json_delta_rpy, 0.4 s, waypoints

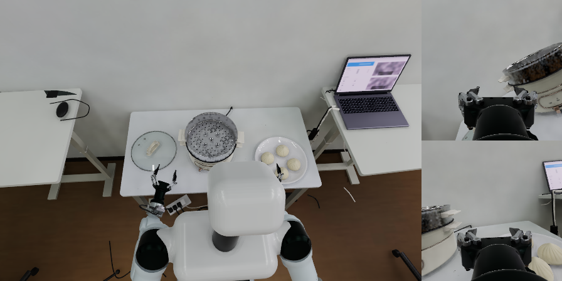R 430 -309 152, 100 -6 -7, -6 -99 -9, 83. L 414 237 214, 97 -24 4, -20 -87 -45, 83. Camera -109 46 1375, 50 -3 -87, -6 -100 0

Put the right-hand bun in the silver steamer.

{"right": {"position": {"x": -19.4, "y": -26.7, "z": -10.2}, "rotation": {"roll": -1.1, "pitch": 9.9, "yaw": 2.9}}}
